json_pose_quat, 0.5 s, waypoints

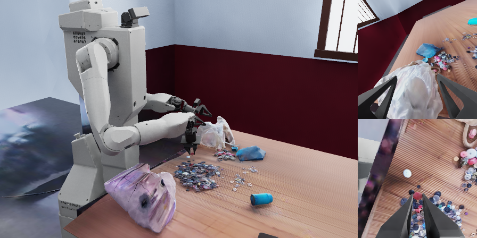R 431 16 46, 0 26 -96, 99 17 5, 22. L 447 244 160, 94 -1 -35, -13 -94 -31, 89. Camera 966 -1655 880, -32 88 -34, 94 34 0
{"right": {"position": [0.431, 0.016, 0.046], "rotation": [0.085, -0.638, -0.759, -0.102], "gripper": 0.022}, "left": {"position": [0.447, 0.244, 0.160], "rotation": [0.093, -0.807, 0.145, -0.565], "gripper": 0.089}}

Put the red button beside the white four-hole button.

{"right": {"position": [0.431, 0.058, 0.026], "rotation": [0.069, -0.777, -0.610, -0.140], "gripper": 0.016}}
